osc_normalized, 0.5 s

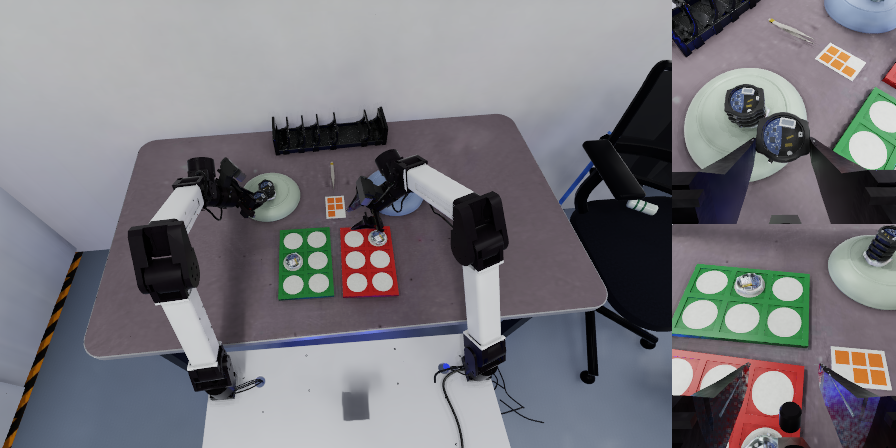R 391 -36 100, -6 70 -71, 100 9 0, 60. L 470 237 111, 44 -54 -71, -77 -64 1, 46. Camera -169 34 919, 55 -2 -83, -6 -100 -1

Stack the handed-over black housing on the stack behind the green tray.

[0.003, -0.021, 0.004, 0.000, 0.000, 0.000, -0.40, 0.078, 0.094, -0.002, 0.002, 0.006, 0.074, 0.26]
